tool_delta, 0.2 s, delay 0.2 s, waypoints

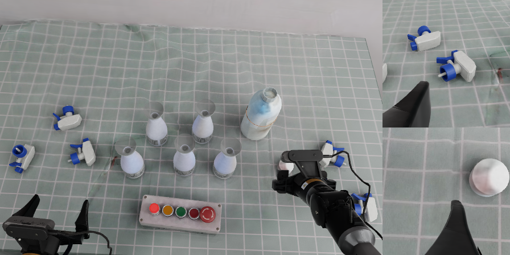R 274 784 263, -3 82 58, 100 3 0, 63. L -258 724 172, 8 33 94, 100 2 -9, 100. Camera 861, 3 90 44, 100 -3 0

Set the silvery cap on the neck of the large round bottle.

R504503511499493499499
